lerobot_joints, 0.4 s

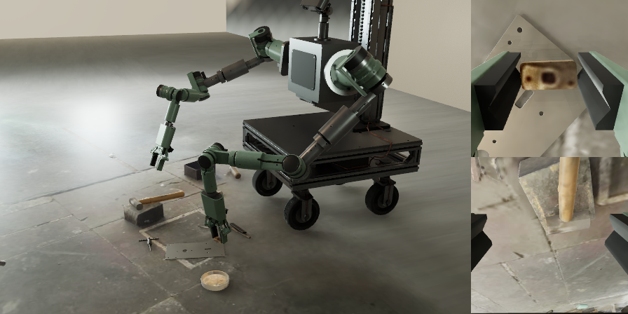R joints 150 -66 -130 -72 49 81 -143, 622 -215 204, 38 16 -91, -16 98 11, 75. L joints 43 94 -52 -52 -41 89 109, 460 194 51, -16 -7 -98, -42 91 0, 39. Camera 930 1680 946, -32 -88 -34, -94 34 0
{"right_j1.pos": 150.3, "right_j2.pos": -66.3, "right_j3.pos": -130.5, "right_j4.pos": -71.9, "right_j5.pos": 49.4, "right_j6.pos": 81.4, "right_j7.pos": -143.2, "right_grip.pos": 99, "left_j1.pos": 42.8, "left_j2.pos": 94.5, "left_j3.pos": -51.5, "left_j4.pos": -52.2, "left_j5.pos": -41.4, "left_j6.pos": 89.2, "left_j7.pos": 109.0, "left_grip.pos": 51}

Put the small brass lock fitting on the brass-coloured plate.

{"right_j1.pos": 150.3, "right_j2.pos": -66.3, "right_j3.pos": -130.5, "right_j4.pos": -71.9, "right_j5.pos": 49.4, "right_j6.pos": 81.4, "right_j7.pos": -143.2, "right_grip.pos": 100, "left_j1.pos": 39.8, "left_j2.pos": 96.9, "left_j3.pos": -51.0, "left_j4.pos": -39.3, "left_j5.pos": -42.4, "left_j6.pos": 82.2, "left_j7.pos": 114.5, "left_grip.pos": 0}
